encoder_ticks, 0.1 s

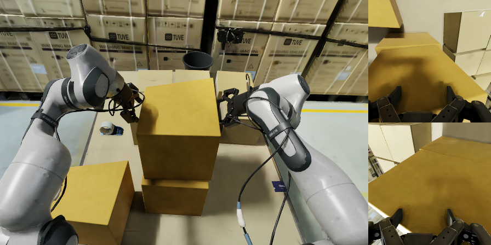R joints 27 -22 -23 -111 28 118 80, 548 -203 593, 40 56 -72, -88 4 -46, 89. L joints -8 -7 -4 -90 -22 101 -95, 551 112 589, 23 -41 -89, 96 -5 27, 89. Camera -127 3 1235, 69 -7 -72, -5 -100 5
2359,1796,1788,790,2363,3385,2955,89,1961,1967,2006,1019,1798,3201,967,89

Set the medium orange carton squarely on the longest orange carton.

2352,1789,1780,788,2364,3372,2943,89,1968,1958,2016,1009,1792,3197,987,89
